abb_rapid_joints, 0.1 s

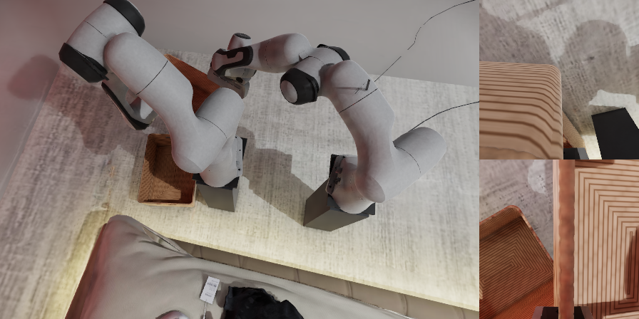R joints -109 48 -12 -138 4 180 36, -252 -576 363, -9 15 -98, -92 37 14, 5. L joints -134 74 5 -67 30 130 93, -399 -320 366, 42 -22 -88, 37 93 -6, 4. Camera 319 -104 1493, -34 -7 -94, -20 98 0
T_ROB_R: MoveAbsJ [-109.1,48.1,-11.9,-137.7,4.4,179.6,35.7], vmax, fine, tool0;
T_ROB_R: g_MoveTo 4.9;
T_ROB_L: MoveAbsJ [-133.6,73.6,5.0,-67.4,29.6,129.7,92.6], vmax, fine, tool0;
T_ROB_L: g_MoveTo 3.7;

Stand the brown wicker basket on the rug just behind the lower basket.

T_ROB_R: MoveAbsJ [-113.0,48.9,-13.1,-130.9,4.5,172.8,35.4], vmax, fine, tool0;
T_ROB_R: g_MoveTo 0.0;
T_ROB_L: MoveAbsJ [-135.7,76.5,5.0,-62.0,30.8,128.3,94.8], vmax, fine, tool0;
T_ROB_L: g_MoveTo 0.0;
